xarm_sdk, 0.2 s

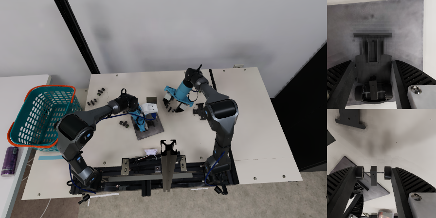R 334 -114 204, -9 39 -92, -50 -81 -29, 50. L 262 36 164, 3 -20 -98, -98 -21 1, 49. Camera -172 -49 1061, 50 -2 -86, -5 -100 -1
right.set_servo_cartesian([334.3, -113.6, 204.3, -162.3, 15.4, -26.7])
right.set_gripper_position(450)
left.set_servo_cartesian([261.9, 35.7, 163.8, 179.2, -11.5, -77.8])
left.set_gripper_position(437)

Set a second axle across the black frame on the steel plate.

right.set_servo_cartesian([300.1, -68.2, 205.3, -168.2, 32.9, -54.5])
right.set_gripper_position(359)
left.set_servo_cartesian([262.0, 35.8, 164.0, 179.2, -11.5, -77.8])
left.set_gripper_position(321)
